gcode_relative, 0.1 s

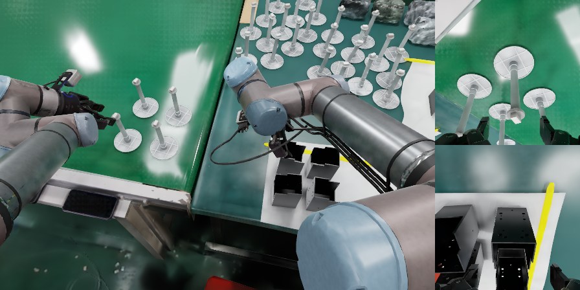R 481 -168 126, -9 -51 -86, 98 -19 0, 87. L 557 379 173, 40 -46 -79, 76 65 0, 65. Camera 9 8 880, 53 4 -85, 2 -100 -4

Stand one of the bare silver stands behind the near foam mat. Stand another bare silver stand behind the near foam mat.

T1 G91 G1 X0.0 Y0.0 Z0.0 A0.0 B0.0 C0.0 S87.3
T2 G91 G1 X0.0 Y0.0 Z0.0 A0.0 B0.0 C0.0 S65.6
